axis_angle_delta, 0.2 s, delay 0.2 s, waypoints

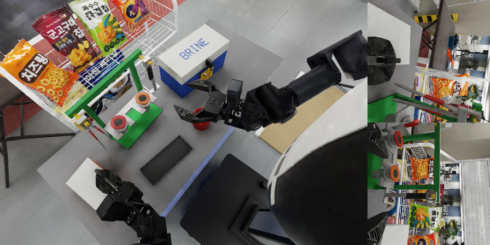R 436 -56 175, 97 21 -12, 21 -98 0, 94. L 474 293 82, 94 2 -33, 7 -99 13, 11. Camera 197 207 704, 26 -33 -91, -79 -62 0

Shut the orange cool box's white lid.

right position: 0.1 0.1 0.1; rotation: -0.49 0.83 0.28 0.5
left position: 0.1 -0.3 -1.2; rotation: 0.99 0.13 0.01 6.5; gripper: 0.7
